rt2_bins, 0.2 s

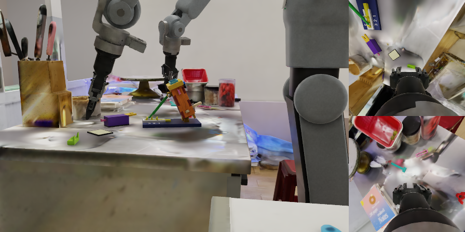R 538 -368 89, 12 -31 -94, -68 67 -31, 27. L 641 266 85, 37 -9 -93, -31 93 -21, 63. Camera 256 1110 236, 17 -97 -18, -99 -17 0

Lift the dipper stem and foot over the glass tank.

0 128 110 127 116 136 154 184 137 136 120 153 133 117 95
